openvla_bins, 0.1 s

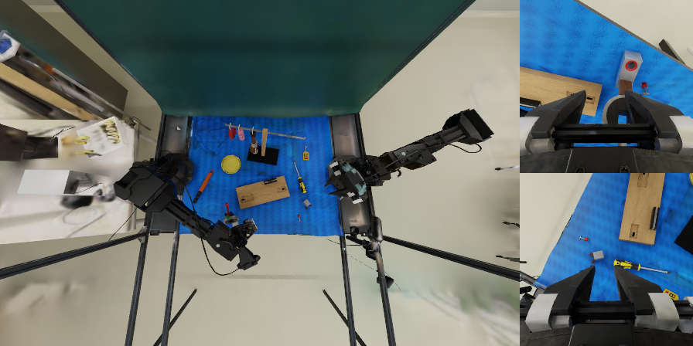R 268 63 562, -50 45 74, -43 -87 24, 25. L -87 241 667, -1 -2 100, -89 46 0, 50. Camera 802, 0 -20 -98

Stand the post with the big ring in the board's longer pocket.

130 127 127 127 128 127 107 122 136 137 137 120 137 202
